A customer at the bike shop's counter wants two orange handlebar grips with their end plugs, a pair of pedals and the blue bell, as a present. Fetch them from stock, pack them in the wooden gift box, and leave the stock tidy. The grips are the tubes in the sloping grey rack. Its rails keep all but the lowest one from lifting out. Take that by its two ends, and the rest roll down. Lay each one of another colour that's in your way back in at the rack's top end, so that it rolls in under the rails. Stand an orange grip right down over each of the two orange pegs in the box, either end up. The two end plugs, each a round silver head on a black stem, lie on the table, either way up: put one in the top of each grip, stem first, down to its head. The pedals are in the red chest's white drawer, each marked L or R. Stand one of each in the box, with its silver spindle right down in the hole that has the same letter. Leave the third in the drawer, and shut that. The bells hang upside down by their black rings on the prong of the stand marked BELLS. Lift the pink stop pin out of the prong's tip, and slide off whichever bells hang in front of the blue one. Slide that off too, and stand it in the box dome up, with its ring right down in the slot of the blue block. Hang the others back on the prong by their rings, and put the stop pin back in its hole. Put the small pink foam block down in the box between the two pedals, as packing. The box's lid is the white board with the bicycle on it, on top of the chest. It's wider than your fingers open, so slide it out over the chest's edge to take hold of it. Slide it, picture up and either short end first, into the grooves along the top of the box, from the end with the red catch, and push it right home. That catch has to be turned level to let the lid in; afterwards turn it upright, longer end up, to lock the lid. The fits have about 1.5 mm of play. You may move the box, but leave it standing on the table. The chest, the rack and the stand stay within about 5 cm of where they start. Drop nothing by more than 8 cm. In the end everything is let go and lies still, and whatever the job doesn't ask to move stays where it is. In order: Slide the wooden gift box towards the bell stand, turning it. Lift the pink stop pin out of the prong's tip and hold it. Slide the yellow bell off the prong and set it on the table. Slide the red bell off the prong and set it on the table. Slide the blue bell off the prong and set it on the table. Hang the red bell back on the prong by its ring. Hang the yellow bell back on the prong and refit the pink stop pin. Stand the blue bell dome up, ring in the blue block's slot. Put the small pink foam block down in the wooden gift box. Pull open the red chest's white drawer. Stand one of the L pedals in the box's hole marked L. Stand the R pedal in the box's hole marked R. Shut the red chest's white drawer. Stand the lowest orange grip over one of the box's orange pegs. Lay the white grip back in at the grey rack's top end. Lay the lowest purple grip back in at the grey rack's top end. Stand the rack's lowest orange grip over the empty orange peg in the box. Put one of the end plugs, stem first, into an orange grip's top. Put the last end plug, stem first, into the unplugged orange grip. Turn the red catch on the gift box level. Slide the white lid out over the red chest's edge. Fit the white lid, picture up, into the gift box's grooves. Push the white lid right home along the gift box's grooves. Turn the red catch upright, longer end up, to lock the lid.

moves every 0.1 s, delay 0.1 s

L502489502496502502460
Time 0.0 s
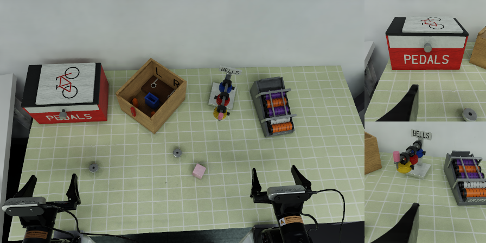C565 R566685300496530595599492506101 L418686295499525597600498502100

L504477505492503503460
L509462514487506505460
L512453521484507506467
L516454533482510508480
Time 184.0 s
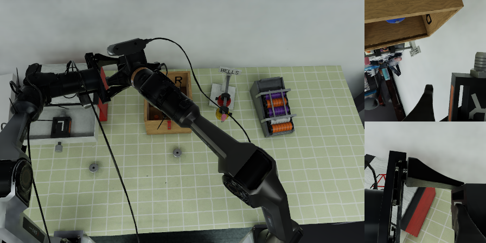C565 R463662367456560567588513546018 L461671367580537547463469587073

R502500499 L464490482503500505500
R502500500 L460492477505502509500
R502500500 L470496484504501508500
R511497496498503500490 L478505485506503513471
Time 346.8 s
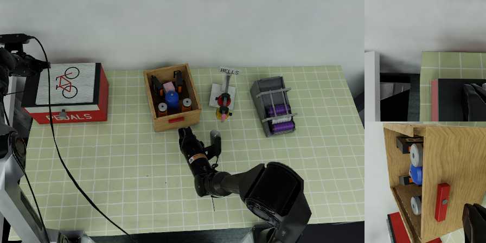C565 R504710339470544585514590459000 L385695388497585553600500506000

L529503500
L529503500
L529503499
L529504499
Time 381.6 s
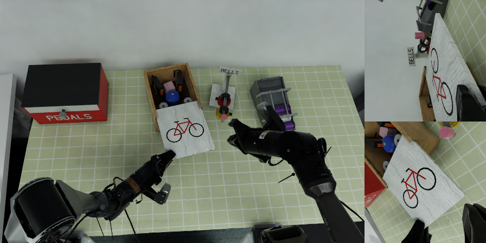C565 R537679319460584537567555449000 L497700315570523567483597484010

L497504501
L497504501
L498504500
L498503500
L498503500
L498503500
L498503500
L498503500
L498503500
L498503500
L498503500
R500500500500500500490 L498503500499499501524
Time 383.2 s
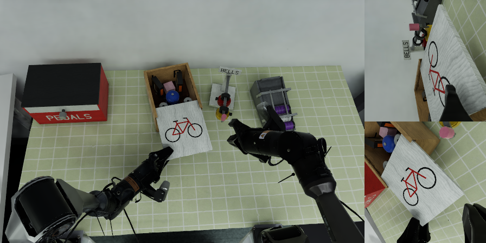C565 R537679319460584537567555449000 L495702317567526570482597481033

L504496495501503499500
R487503503501501504500 L507498484
R473505506502501508500 L509499473500503500500
R461507505503502511500 L505498470497502499527
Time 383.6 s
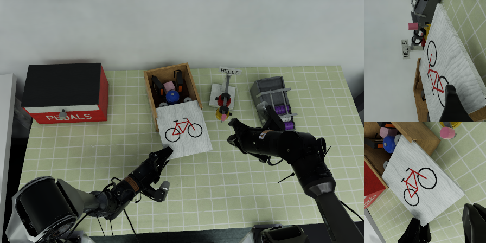C565 R536680320459583538566556449000 L495702316566527570482596480033

R455509502503503514500 L499494474495501498527
R453509499503503515500 L495491478494500496514
R468507499502503511500 L497493483495500496500
R469507495501504510500 L494493488493499495500
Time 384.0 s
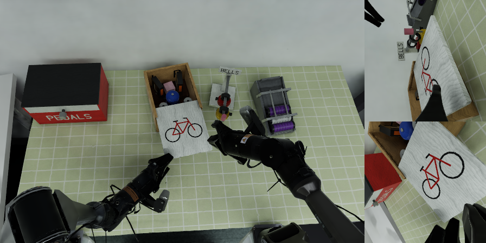C565 R522682320449576541558565451000 L494702310565530569483595475059

R467509490500504511500 L490491493491498493500
R460512486500505513500 L487490494488498492500
R472509490500504510500 L491493495491499494500
R476512486499507510500 L493494495491499494500
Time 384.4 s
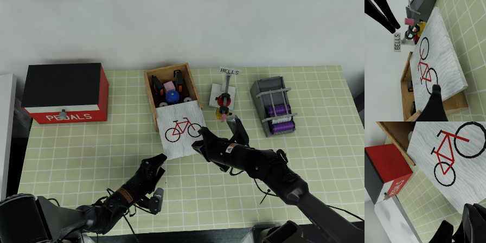C565 R513685317443570543550571450000 L490701309563533570489593466059

R476516481499509510500 L493493495491499494500
R472520475498510512500 L491492496489497492500
R482514483499508509500 L495494495492499494500
R491518484500511506500 L494494497491498493500
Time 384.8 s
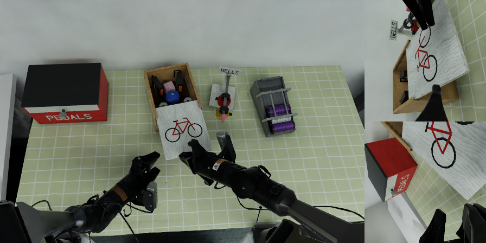C565 R503690310439564546536575445000 L486700310561538570498589454059

R497525481501516506500 L491493498489496492500
R501526482500516504500 L492493498490497493500
R513526490503519500500 L491492500488495492500
R520524496506520498500 L489492502487494491500
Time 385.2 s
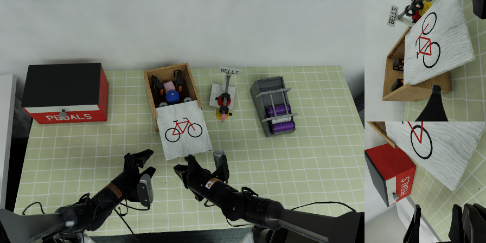C565 R500697303442560555524577441000 L481699311558542570509582444059

R524522502510521496500 L487489505485492489500
R528519508511522494500 L488486507485490488500
R525512513512520494500 L488484508486489488500
R523508515512518493500 L488484508486489489500
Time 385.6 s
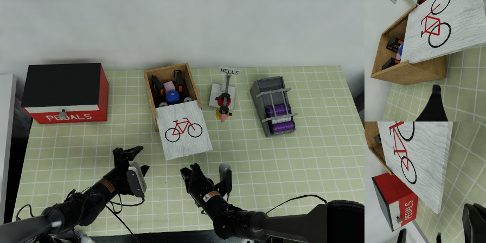C565 R506704304458556571515582444000 L475697313554548569525569432059

R518506514511515494500 L485483510487488489500
R514503512510512495500 L484483510487487489500
R508500509507509497500 L482482510488487489500
R505499507505506498500 L481481510488486489500
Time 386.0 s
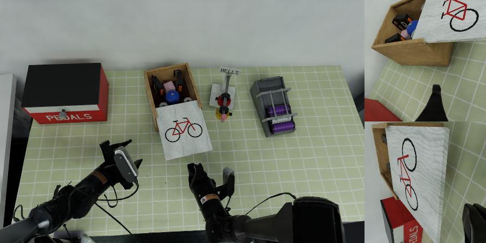C565 R511706308474550582512586451000 L468694317548554570546553428059

R503499504504503499500 L479480509489485490500
R502499502503502499500 L479479508490485490500
R502498501 L476479507490484490500
R501497500 L475479506490483490500
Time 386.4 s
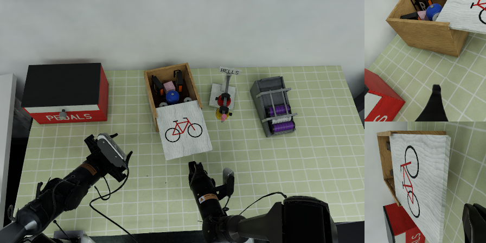C565 R512707310477548585511588453000 L460690320540559570564537433059

R501497500 L473478504491482491500
R501497500 L472478503491482492500
R501498500 L469478501492482493500
R501498500 L468479499493482493500
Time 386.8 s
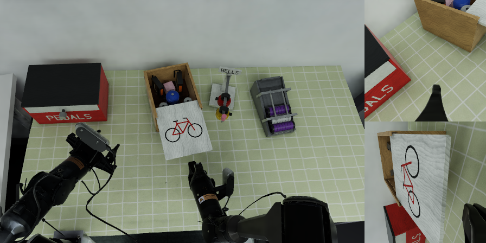C565 R512707310478548585511588453000 L450684321531564570581520446059

R502498500 L468479495494481493500
R502497500 L471481493494482493500
R502498500 L479485495497487495500
R501498500 L482487495498490497500
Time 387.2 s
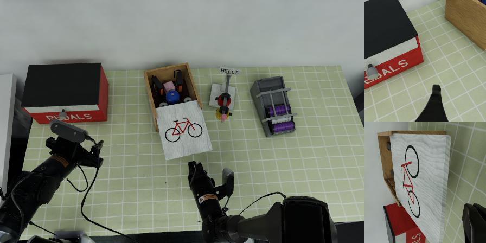C565 R512707310478548585511588453000 L440680319521569570593508464059

R501497500 L484487495499491497500
R502497500 L485487494499492498500
R502498500 L489489496500494499500
R501498500 L492490496501495499500
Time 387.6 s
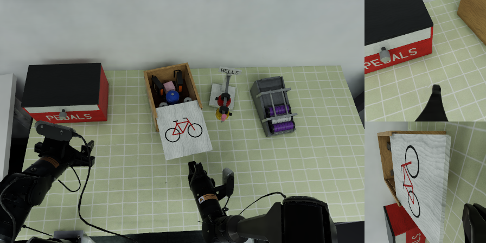C565 R512707310478548585511588453000 L435678318517571569596503474059

R502498500 L492491497502496500500
R502498500 L492490497502496500500
R502497500 L492490497502496500500
R501497500 L494491499
